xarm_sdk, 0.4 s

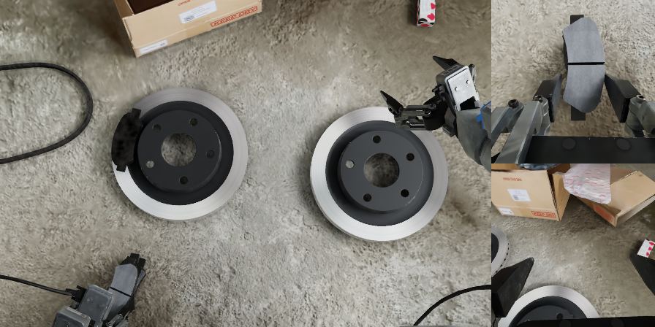R 423 -332 231, 79 22 -57, 26 -96 0, 101. L 243 223 82, 36 -32 -88, -67 -74 -1, 45. Camera 135 28 1331, 20 -7 -98, -31 -95 0
right.set_servo_cartesian([422.5, -332.4, 231.0, 179.9, -55.1, 15.4])
right.set_gripper_position(850)
left.set_servo_cartesian([243.1, 223.5, 82.4, -179.6, -28.9, -42.4])
left.set_gripper_position(381)

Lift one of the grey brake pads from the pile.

left.set_servo_cartesian([245.9, 218.9, 108.3, -180.2, -29.9, -42.2])
left.set_gripper_position(0)
